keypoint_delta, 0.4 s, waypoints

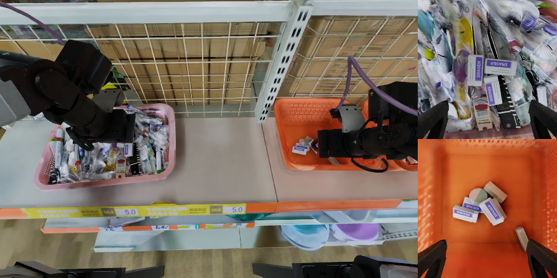R 331 452 263, -1 89 46, 100 0 2, 75. L -227 401 256, 1 97 25, 100 -1 1, 75. Camera 554, 0 85 53, 100 0 0

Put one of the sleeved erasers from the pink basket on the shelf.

R499503500495501498504501498 L500503499492504497501501496
